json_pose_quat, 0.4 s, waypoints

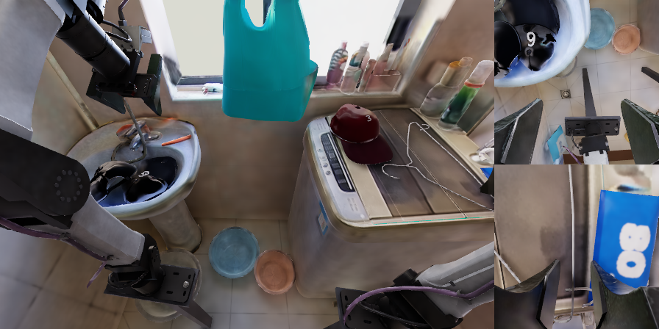R 278 -546 602, 69 -6 -73, 4 -99 12, 34. L 276 311 789, 49 -1 -87, -3 -100 0, 87. Camera -107 5 1034, 68 11 -73, 13 -99 -3
{"right": {"position": [0.278, -0.546, 0.602], "rotation": [0.050, 0.928, 0.041, 0.367], "gripper": 0.034}, "left": {"position": [0.276, 0.311, 0.789], "rotation": [0.001, 0.967, -0.013, 0.254], "gripper": 0.087}}

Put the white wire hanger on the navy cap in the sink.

{"right": {"position": [0.283, -0.547, 0.590], "rotation": [0.058, 0.932, 0.038, 0.357], "gripper": 0.016}}
